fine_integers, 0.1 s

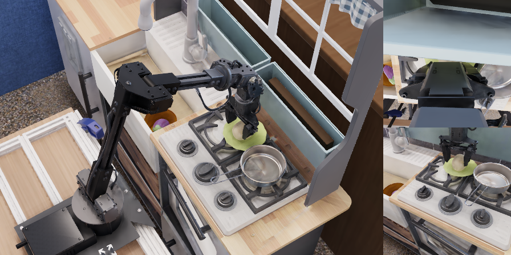R 353 22 60, -3 0 -100, 9 -100 0, 50. Camera -148 -586 1102, 31 51 -80, 85 -53 0
35289,2243,6041,31355,1453,-516,4958

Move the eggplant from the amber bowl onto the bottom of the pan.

33292,6038,8525,31000,3852,-1496,4994
